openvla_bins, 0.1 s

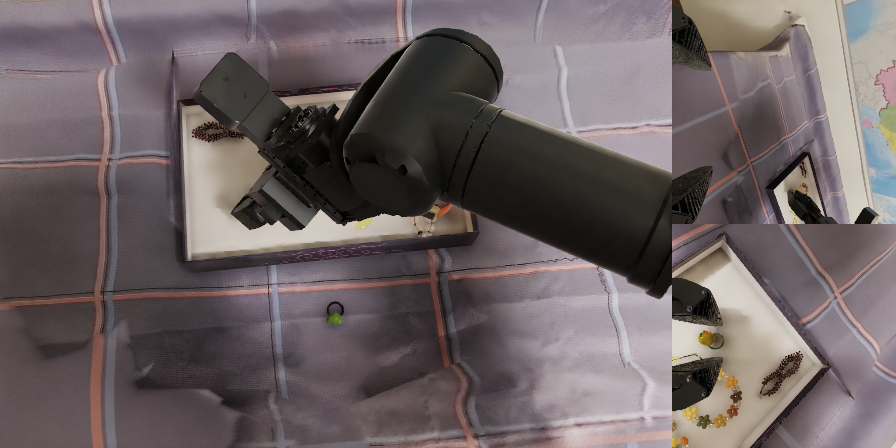R -85 -35 903, -37 4 93, 59 -76 27, 32. L -426 155 637, 23 -54 81, 96 27 -10, 92. Camera 859, 0 -33 -94

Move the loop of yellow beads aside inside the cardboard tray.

128 128 128 128 128 128 88 128 128 128 128 128 128 255
